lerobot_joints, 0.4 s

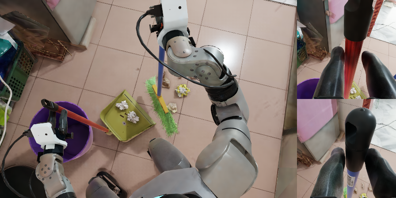R joints -15 -42 -21 -25 78 60 -61, 329 -313 934, 79 -46 -40, -50 -87 1, 22. L joints -20 5 -5 44 -6 -11 -30, 372 48 751, 78 -57 -26, -57 -82 7, 20. Camera 87 -48 1473, 19 -17 -97, -66 -75 0
{"right_j1.pos": -15.0, "right_j2.pos": -41.9, "right_j3.pos": -21.0, "right_j4.pos": -25.5, "right_j5.pos": 78.1, "right_j6.pos": 60.2, "right_j7.pos": -61.3, "right_grip.pos": 32, "left_j1.pos": -20.0, "left_j2.pos": 4.9, "left_j3.pos": -4.6, "left_j4.pos": 43.7, "left_j5.pos": -5.5, "left_j6.pos": -10.5, "left_j7.pos": -30.2, "left_grip.pos": 28}

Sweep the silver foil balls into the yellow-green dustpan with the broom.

{"right_j1.pos": -5.4, "right_j2.pos": -41.5, "right_j3.pos": -34.4, "right_j4.pos": -32.2, "right_j5.pos": 83.2, "right_j6.pos": 62.6, "right_j7.pos": -64.9, "right_grip.pos": 0, "left_j1.pos": -20.0, "left_j2.pos": 4.9, "left_j3.pos": -4.6, "left_j4.pos": 43.7, "left_j5.pos": -5.5, "left_j6.pos": -10.5, "left_j7.pos": -30.2, "left_grip.pos": 0}
